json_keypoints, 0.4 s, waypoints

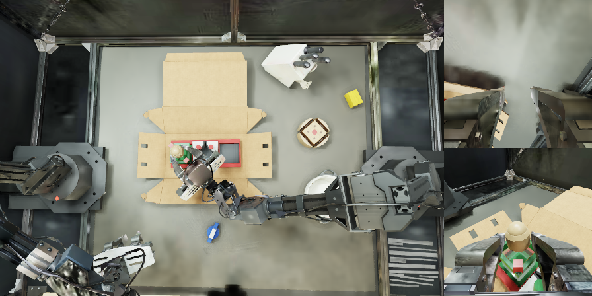R 69 147 85, 66 71 -26, 73 -68 -3, 35. L -150 251 121, 24 7 -97, -27 96 0, 29. Camera 4 4 860, 10 3 -99, 2 -100 -3
{"right": {"points": [-10.1, 62.2, 116.5, 48.6, 165.8, 85.5, 88.4, 128.4, 84.1]}, "left": {"points": [-178.7, 243.1, 237.4, -156.5, 275.0, 121.3, -143.2, 227.8, 121.2]}}

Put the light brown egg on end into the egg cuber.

{"right": {"points": [-9.4, 61.8, 101.5, 54.5, 159.9, 68.4, 84.0, 132.3, 68.1]}, "left": {"points": [-178.7, 243.0, 237.2, -156.3, 274.5, 121.1, -143.3, 228.2, 121.0]}}
